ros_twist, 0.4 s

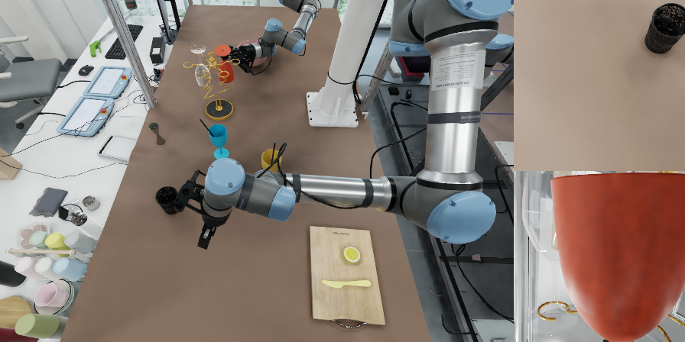R 563 -57 276, 74 63 23, -62 77 -10, 14. L 516 820 276, 23 0 -97, -25 -97 -6, 87. Camera 375 1109 1021, 1 -56 -83, -100 -3 1

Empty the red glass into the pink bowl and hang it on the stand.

right_twist: {linear: {x: 0.003, y: -0.011, z: 0.001}, angular: {x: 0.11, y: -0.01, z: 0.00}}
right_gripper: {position: 0.000}
left_twist: {linear: {x: 0.000, y: 0.000, z: 0.000}, angular: {x: 0.00, y: 0.00, z: 0.00}}
left_gripper: {position: 0.087}
